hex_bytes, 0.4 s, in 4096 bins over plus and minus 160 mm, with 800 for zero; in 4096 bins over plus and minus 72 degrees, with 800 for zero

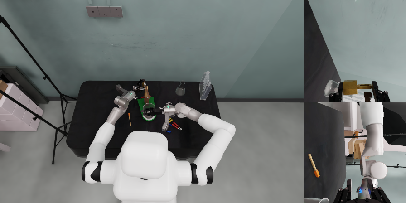R -38 1053 554, -99 17 1, -17 -99 1, 33. L -52 1073 816, 53 22 82, -3 -96 28, 56. Camera 1243, 1 85 52, 100 -2 0

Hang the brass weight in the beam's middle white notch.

8008008008008008008637DE8127DE7FC7ED7F541C
